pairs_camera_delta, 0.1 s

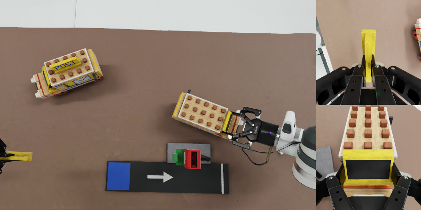R 251 64 744, -81 -24 53, 36 -92 14, 74. L -413 145 561, -2 15 99, 8 -99 15, 11. Camera 878, 2 -15 -99

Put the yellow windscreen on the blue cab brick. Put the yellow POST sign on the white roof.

R: position x=-2 y=+1 z=+5 rotation rx=-0.6 ry=+0.0 rz=+0.0 grip=-39 | L: rotation rx=+0.0 ry=-0.1 rz=+0.0 grip=-10
